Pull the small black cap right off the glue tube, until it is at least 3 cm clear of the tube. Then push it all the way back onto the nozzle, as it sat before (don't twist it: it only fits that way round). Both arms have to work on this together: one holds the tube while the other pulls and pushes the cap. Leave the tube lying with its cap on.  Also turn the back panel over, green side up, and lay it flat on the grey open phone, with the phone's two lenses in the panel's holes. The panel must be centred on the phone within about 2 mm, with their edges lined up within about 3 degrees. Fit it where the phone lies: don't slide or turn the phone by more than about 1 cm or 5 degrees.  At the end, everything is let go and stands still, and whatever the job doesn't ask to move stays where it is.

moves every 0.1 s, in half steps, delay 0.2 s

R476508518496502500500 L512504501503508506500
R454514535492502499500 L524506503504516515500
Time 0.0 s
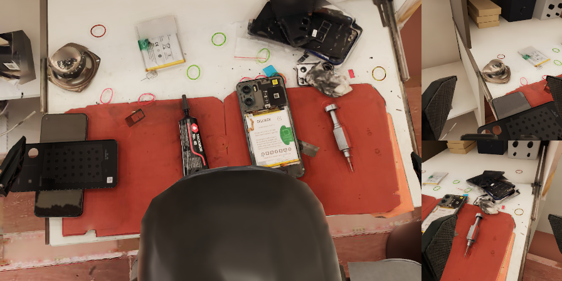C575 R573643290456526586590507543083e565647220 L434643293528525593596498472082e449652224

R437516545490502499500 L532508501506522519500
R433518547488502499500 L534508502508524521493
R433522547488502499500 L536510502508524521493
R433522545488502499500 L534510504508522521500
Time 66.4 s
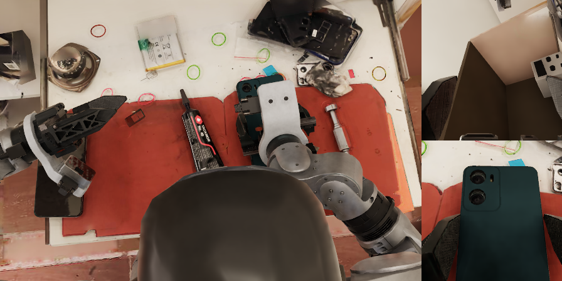C575 R523676311490569572598495518074e563653254 L474646301592482534498586551082e431631246

hold
hold
R498500500500502502514
R498500500500502500509
R500500500500500500507
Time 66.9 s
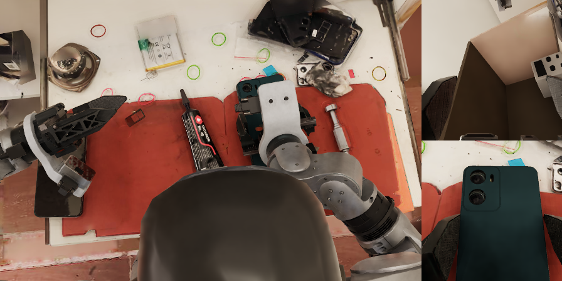C575 R523676311490569572598495517076e563653254 L474646301592482534498586551082e431631246

hold
hold
hold
R502480502
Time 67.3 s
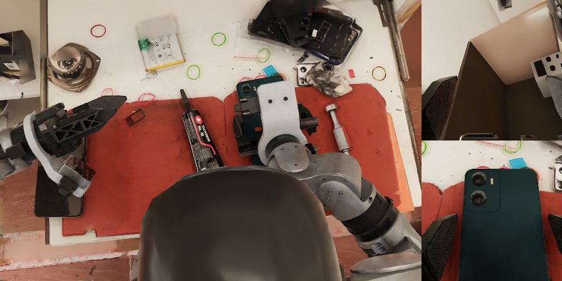C575 R523676311490569572598496517082e562653254 L474646301592482534498586551082e431631246

R502462502
R505440509512498503500
R509432513521498506500
R516426520531498507500
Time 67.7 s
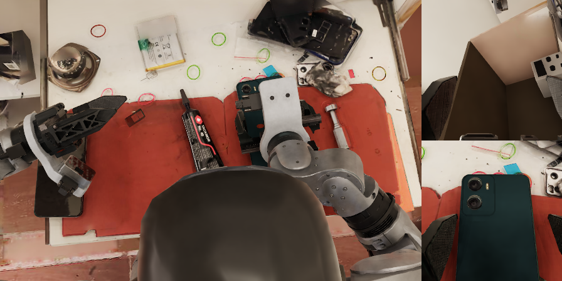C575 R524672311491568573598494517082e563653255 L474646301592482534498586551082e431631246

R519424524535498508500
R514448518526500505500
R509470511514502503500
R502490504
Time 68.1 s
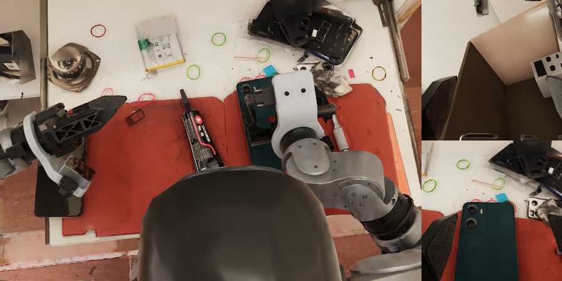C575 R526661314488554583598495518082e566651255 L474646301592482534498586551082e431631246

R502494502
R502496502
R502496502
R502496502
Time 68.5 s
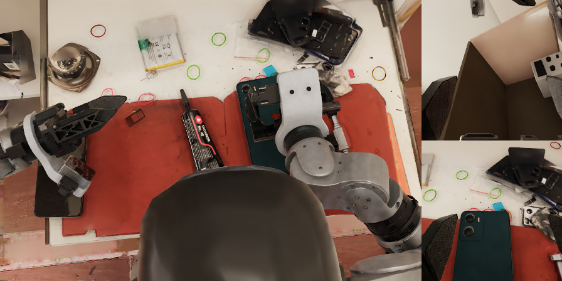C575 R526660315488553584598495517082e566651255 L474646301592482534498586551082e431631246

R502496502
R502496502
R502496502
R502496502
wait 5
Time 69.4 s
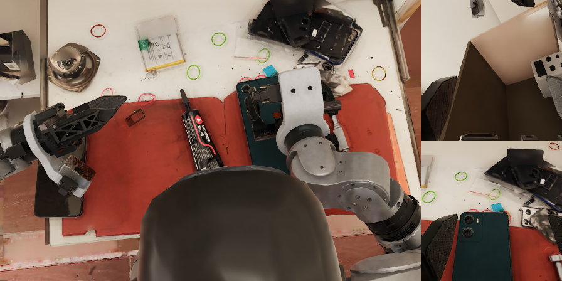C575 R527660315488552584598495517082e566651255 L474646301592482534498586551082e431631246

hold
hold
hold
hold
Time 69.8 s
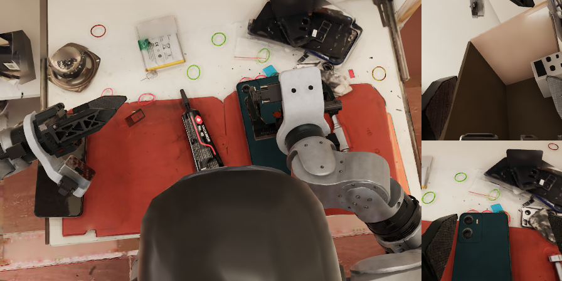C575 R527660315488552584598495517082e566651255 L474646301592482534498586551082e431631246

hold
hold
hold
hold
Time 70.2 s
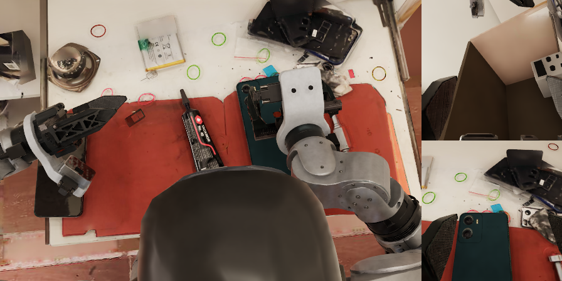C575 R527659315488552584598495517082e566651255 L474646301592482534498586551082e431631246

done
